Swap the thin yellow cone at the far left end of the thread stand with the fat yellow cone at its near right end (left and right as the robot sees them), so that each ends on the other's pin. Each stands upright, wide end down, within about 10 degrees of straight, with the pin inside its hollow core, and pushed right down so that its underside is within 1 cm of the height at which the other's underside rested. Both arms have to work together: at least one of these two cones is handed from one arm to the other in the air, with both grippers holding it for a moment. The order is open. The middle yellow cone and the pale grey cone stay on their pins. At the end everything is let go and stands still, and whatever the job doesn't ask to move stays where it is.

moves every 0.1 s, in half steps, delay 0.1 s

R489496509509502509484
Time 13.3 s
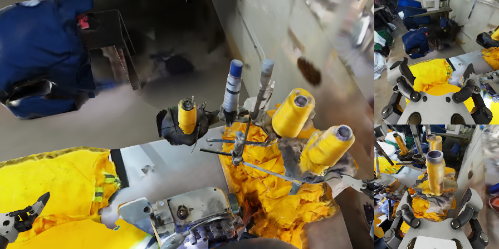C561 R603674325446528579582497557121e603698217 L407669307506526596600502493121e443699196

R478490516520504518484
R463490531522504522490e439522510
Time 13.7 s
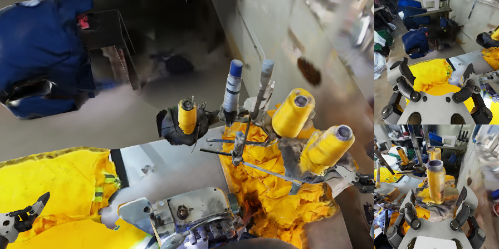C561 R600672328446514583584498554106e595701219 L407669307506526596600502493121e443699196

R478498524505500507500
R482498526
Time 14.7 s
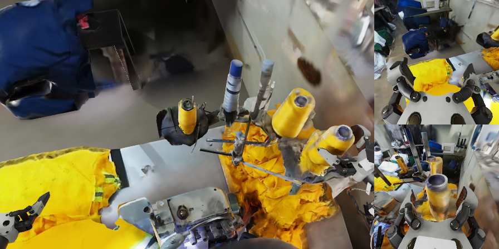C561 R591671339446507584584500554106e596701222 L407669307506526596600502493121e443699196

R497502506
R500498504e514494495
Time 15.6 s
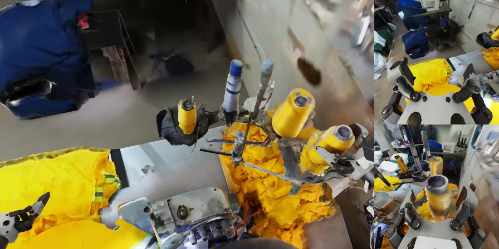C561 R591672340446507584584500554100e598700221 L407669307506526596600502493121e443699196

R500500500500500500460
R500500500500500500460
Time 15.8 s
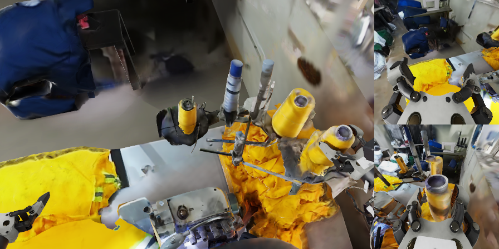C561 R591672340446507584584500554071e598700221 L407669307506526596600502493121e443699196

R500500500500500500460
R500500500500500500460
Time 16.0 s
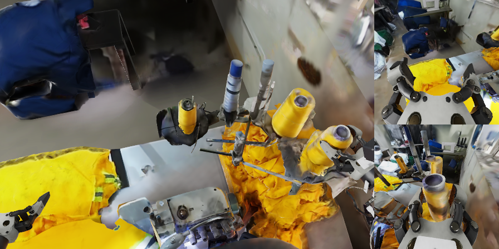C561 R591672340446507584584500554066e598700221 L407669307506526596600502493121e443699196

R500500500500500500460
R500470500 L514492505502506498500
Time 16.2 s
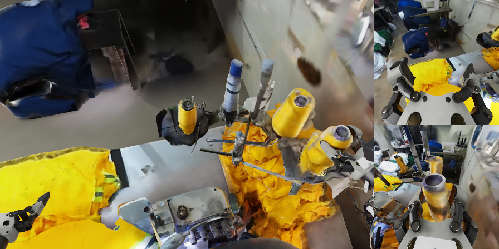C561 R591672340446507584584500554066e598700221 L407669307506526596600502493121e443699196

R500440500 L527482511502512498500
R498416498 L533478515502516498500
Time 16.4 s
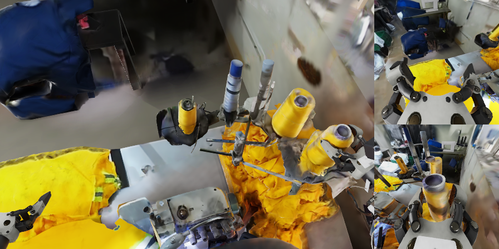C561 R591670340447508584584502554066e599700222 L409669307509525596600501491121e443699196

R500440500 L521484510502510498500
R502442500e535484515 L521486510502510498500
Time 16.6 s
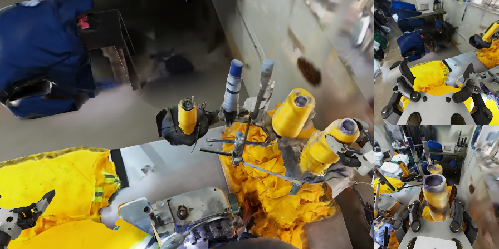C561 R591663340446508584584501554066e603698223 L412666309514524596599501486121e441698197

R502432500e540480520 L529482513504514498500
R500416498 L533478515504516498500
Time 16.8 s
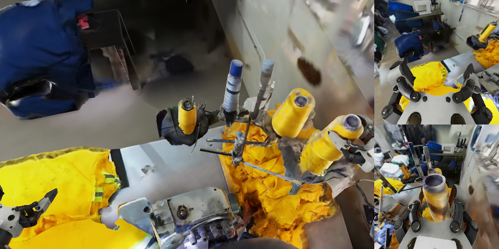C561 R591658340446508584584502554066e606697225 L414665310518523596598500482121e440698198

R500440500 L521488510502510500500
R500440500 L521486510502510500500
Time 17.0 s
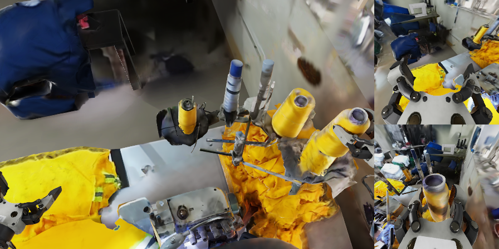C561 R591652340446508584584502554066e609695227 L417663311522522595598500478121e438698199

R500430500 L527482513502514498500
R498412500 L533478515504516498500
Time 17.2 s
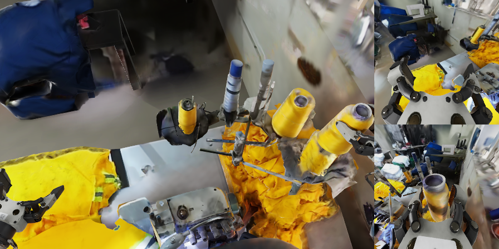C561 R591646340446508584584502554066e612693230 L420662312526521594596499473121e437697201

R498438500 L521486510502510498500
R488442503 L521486510502510498500e476492502
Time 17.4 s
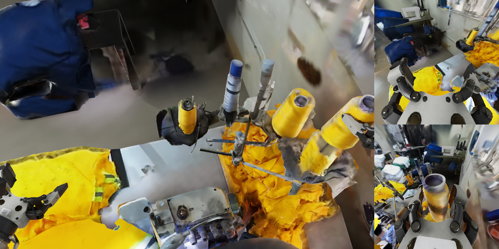C561 R591641341446508584584502554066e615691233 L422660313530520593595499469121e436697202

R479436508 L527482513502514498500e469490505
R471420509504496498490 L533480513502516498500
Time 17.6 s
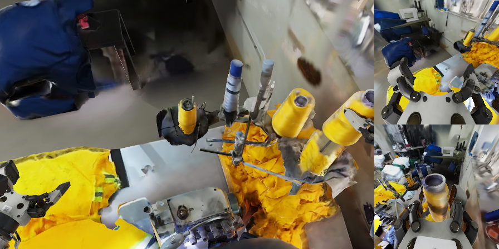C561 R589635341447508584585502553066e618688236 L425658314535519592594499465121e433696203

R482446504 L521486508502510498500
R475454510 L521486510502510500500
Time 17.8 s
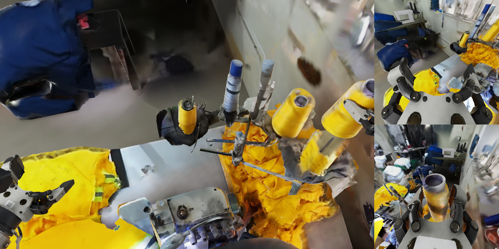C561 R587628342446508584584501555066e621685240 L428656315539518590592498460121e431695204

R460450516 L529482513502514498500
R448438517504496498490 L533478515504516498500
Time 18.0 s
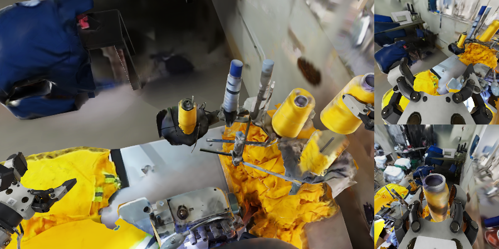C561 R584625344446508584584502554066e623682243 L430655316543517589590498457121e430695206

R467454509504496498490 L521486510502510500500e479490506
R463462509 L521486510502510498500e477488506
